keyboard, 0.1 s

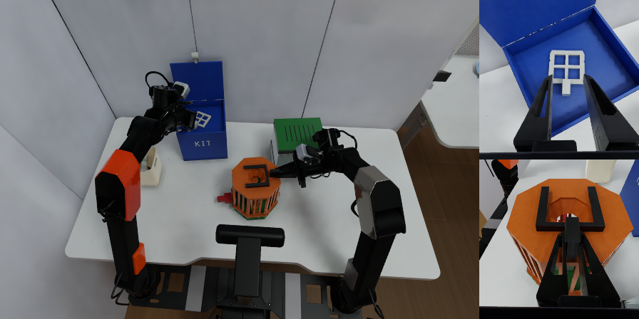R 112 747 441, -97 25 -8, -9 -1 100, 12. L -161 701 648, 30 59 75, 92 2 -39, 31. Camera 933, 0 84 55, 100 0 0

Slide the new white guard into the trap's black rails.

R> x12 L> f4 s1 k1 x1
